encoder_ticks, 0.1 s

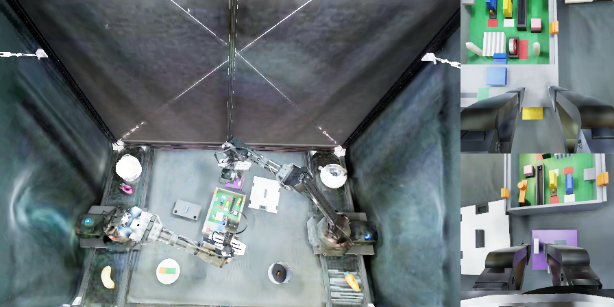R joints -36 49 -42 16 105 -105, 228 -42 71, -42 -16 -89, 25 92 -28, 16. L joints -17 30 -6 34 71 -106, -32 -10 70, 53 -14 -84, -25 -97 0, 25. Camera -227 6 1251, 45 -1 -89, 2 -100 2
1643,2600,1568,2225,3242,853,16,1855,2387,1982,2437,2859,842,25

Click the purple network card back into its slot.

1629,2612,1548,2222,3259,843,16,1859,2391,1982,2432,2853,840,25
